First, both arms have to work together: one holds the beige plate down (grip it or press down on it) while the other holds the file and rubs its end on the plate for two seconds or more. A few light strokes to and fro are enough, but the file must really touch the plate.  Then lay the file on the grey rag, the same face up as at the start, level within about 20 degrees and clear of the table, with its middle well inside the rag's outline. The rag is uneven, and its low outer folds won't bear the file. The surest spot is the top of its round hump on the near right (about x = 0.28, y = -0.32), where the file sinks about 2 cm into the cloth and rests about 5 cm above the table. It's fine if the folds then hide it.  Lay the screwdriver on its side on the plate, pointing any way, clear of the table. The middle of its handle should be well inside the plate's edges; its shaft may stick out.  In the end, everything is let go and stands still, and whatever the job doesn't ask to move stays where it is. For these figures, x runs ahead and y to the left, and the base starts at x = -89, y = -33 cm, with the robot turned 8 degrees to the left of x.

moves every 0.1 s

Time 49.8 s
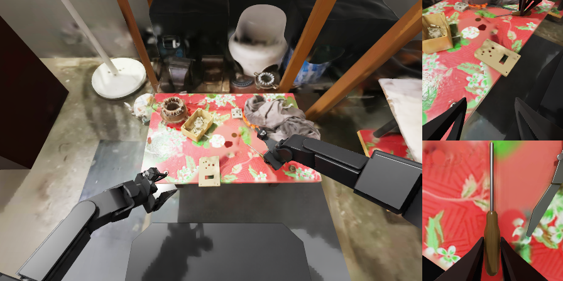C560 R556672327484597518574500568020e607579273 L469650298565558549560501420059e404594212

R497490499
R488480498500503501490
R477471498501506502490
R456470496501509503490
R440473492501513503490
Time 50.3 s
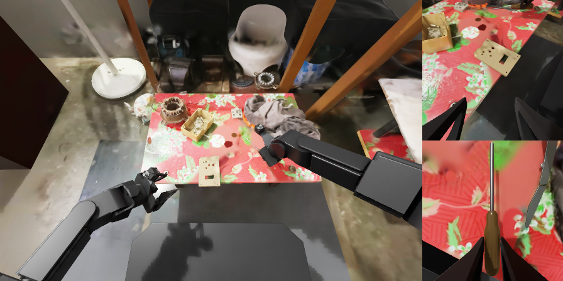C560 R550664327492598520583496555020e604581272 L469650298565558549560501420059e404594212

R421482489501514505490
R413487488501513506490e446537496
R421495489501515505490e439536494
R427502489500518505490
R435509490499516502490
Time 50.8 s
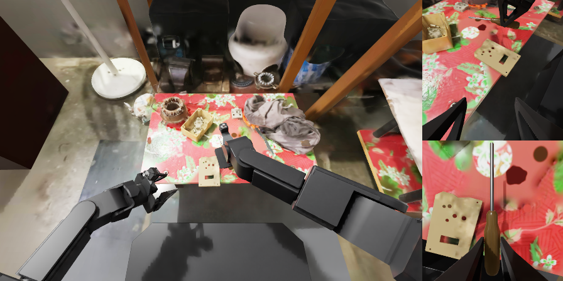C560 R512660322493597525596500528020e578596271 L469650298565558549560501420059e404594212

R442513492498515501490
R463519494498511500490
R480523495499507500490
R500524497498505499490
R506522497497503499490
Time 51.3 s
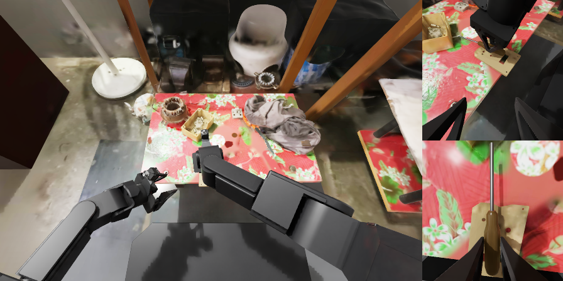C560 R498668320496597526599500515020e559600269 L469650298565558549560501420059e404594212

R504513499
R498506499
R496503499
R498502498
R499501499
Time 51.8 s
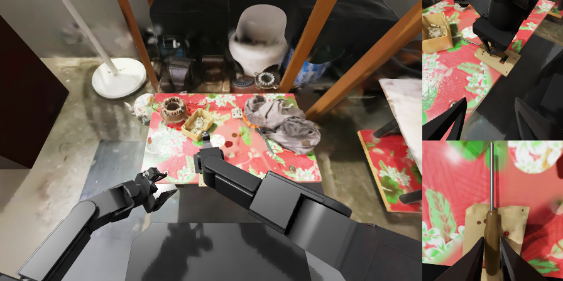C560 R498670321497597525599500515020e558600269 L469650298565558549560501420059e404594212

hold
hold
hold
hold
R499501499
R499501499
R499501499
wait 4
R499501500500500500524
R499501500500500500524
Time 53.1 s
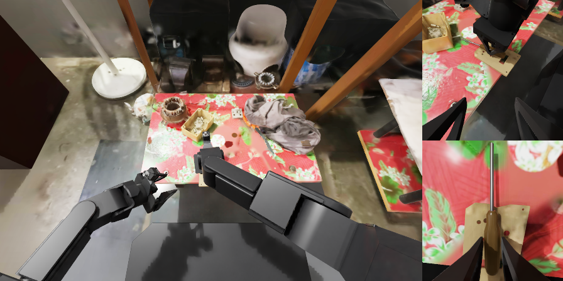C560 R498670320496597524599501514031e558600269 L469650298565558549560501420059e404594212

R499501500500499500520
hold
R502501500
R502501500
R502501501
R503497501
R502492501
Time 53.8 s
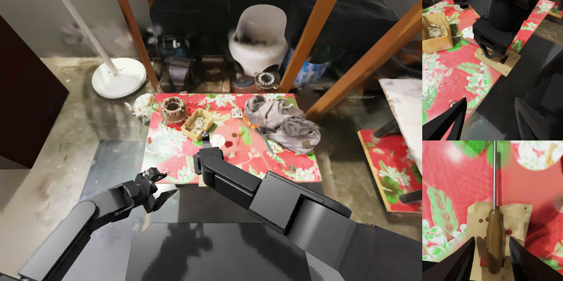C560 R498670320496597523599501514042e559600269 L469650298565558549560501420059e404594212

R505481501502500499500
R507472502504499499500
R518471498507496500505
R528471495509494501505
R540474489511493501509
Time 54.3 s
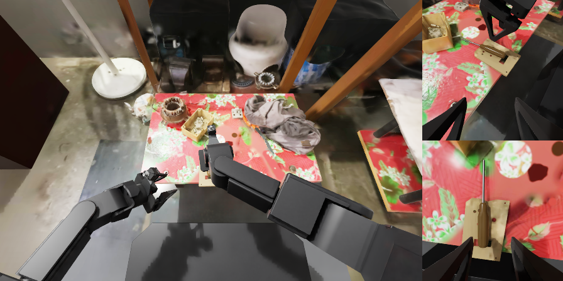C560 R505657319494595531599501517048e570600267 L469650298565558549560501420059e404594212

R544478481511492502507
R541479478510492502509
R539477482511493502506
R526481488508494502505
R519488490505496501500
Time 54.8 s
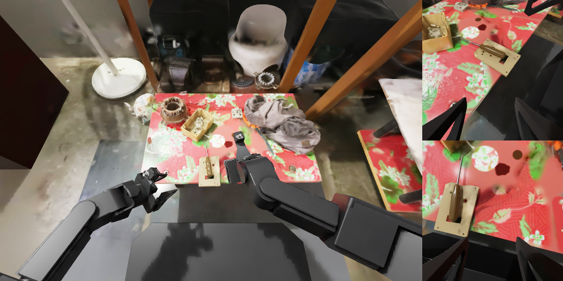C560 R523648311487589543596501526059e593597257 L469650298565558549560501420059e404594212

R509493496504498500500
R505497497
R504500500
R504501500
R505501500
R505501500
R505501499
R505501499
R505501499
R505501500
R505501500
R504501499
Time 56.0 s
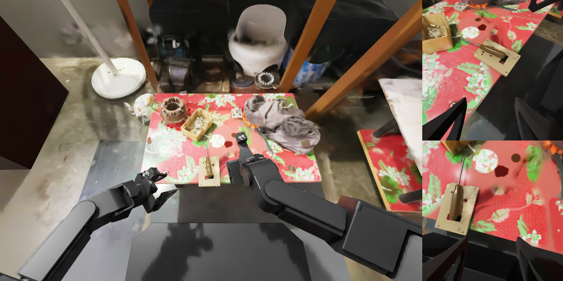C560 R523647311486588545596501527060e595597256 L469650298565558549560501420059e404594212

R503500499
R503500499
R503501500
R503501499
R503501499
